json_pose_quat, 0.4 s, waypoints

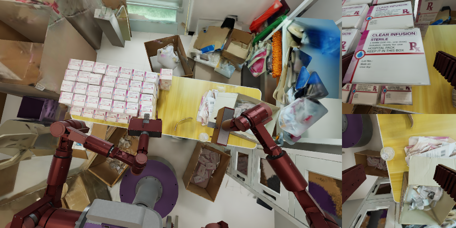R 494 -332 258, -1 0 -100, 99 -11 -1, 92. L 522 33 205, 74 15 -66, 9 -99 -11, 92. Camera 428 -113 1022, 13 2 -99, 16 -99 0
{"right": {"position": [0.494, -0.332, 0.258], "rotation": [0.002, -0.744, -0.668, 0.002], "gripper": 0.092}, "left": {"position": [0.522, 0.033, 0.205], "rotation": [0.071, -0.911, -0.020, -0.405], "gripper": 0.092}}

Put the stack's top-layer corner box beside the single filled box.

{"left": {"position": [0.522, 0.041, 0.202], "rotation": [0.042, -0.913, -0.034, -0.405], "gripper": 0.081}}
